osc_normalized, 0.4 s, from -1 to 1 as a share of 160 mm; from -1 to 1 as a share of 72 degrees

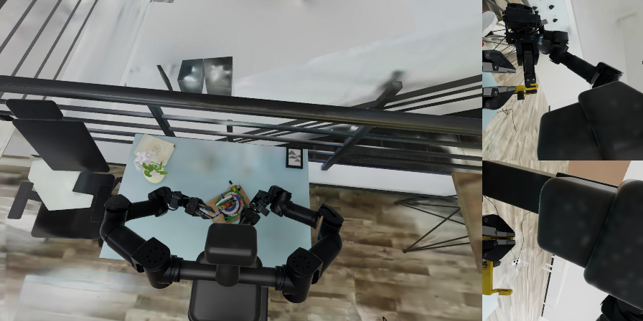R 153 -22 314, -84 52 -13, 45 82 35, 4. L 223 113 322, -37 -93 10, -90 32 -30, 18. Camera 72 -22 1427, 37 1 -93, 8 -100 2

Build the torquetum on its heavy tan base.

[0.133, 0.121, 0.146, -0.186, -0.018, 0.100, 1.00, 0.000, 0.000, 0.000, 0.000, 0.000, 0.000, 0.66]
